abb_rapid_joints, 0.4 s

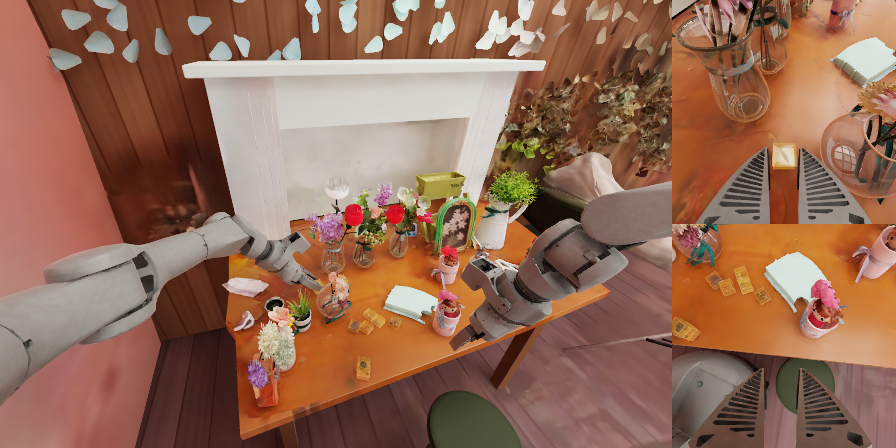R joints 90 -59 -170 -125 117 -29 -20, 427 -269 122, 25 11 -96, 43 -90 0, 42. L joints -11 28 75 -47 -35 24 -44, 696 89 37, 30 -52 -80, -87 -50 0, 39. Base. Camera 50 24 681, 84 0 -54, 0 -100 0
T_ROB_R: MoveAbsJ [90.5,-59.1,-170.5,-125.5,117.5,-29.5,-20.2], vmax, fine, tool0;
T_ROB_R: g_MoveTo 42.5;
T_ROB_L: MoveAbsJ [-11.1,27.9,74.6,-46.7,-34.6,23.5,-44.5], vmax, fine, tool0;
T_ROB_L: g_MoveTo 38.8;
Set_base [0.0,0.0,0.0];

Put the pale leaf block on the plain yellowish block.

T_ROB_R: g_MoveTo 43.8;
T_ROB_L: MoveAbsJ [-11.8,34.0,73.6,-57.4,-36.0,29.0,-43.9], vmax, fine, tool0;
T_ROB_L: g_MoveTo 39.9;
